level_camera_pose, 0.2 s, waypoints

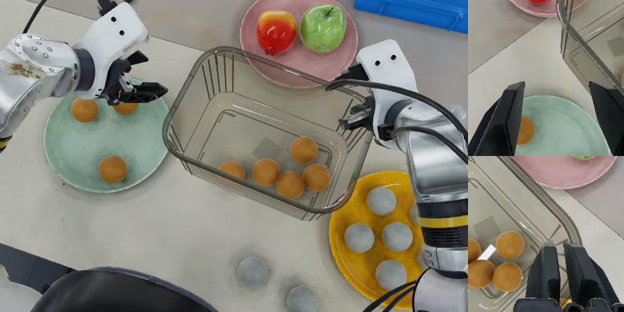R 165 576 290, -23 81 54, 92 1 38, 7. L -107 557 337, 60 70 38, 52 1 -85, 51. Camera 695, 0 93 37, 100 0 0
R541644323477581554592501538007 L473639334560570538552501415051

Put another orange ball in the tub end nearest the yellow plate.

R541644323476581554592502539000 L462648336548571551571504429052
